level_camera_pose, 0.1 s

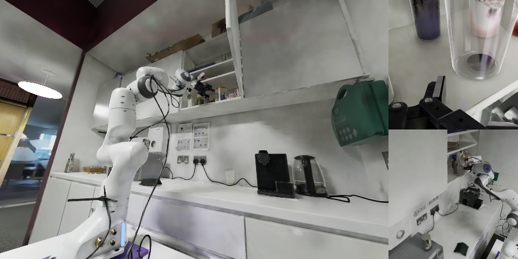R 126 -591 1026, 86 31 41, 43 0 -90, 88. Camera 545, -1 -26 96, 100 -4 0
R531352506586531541543500410088

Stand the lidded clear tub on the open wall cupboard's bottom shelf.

R527355505585533542544500410088
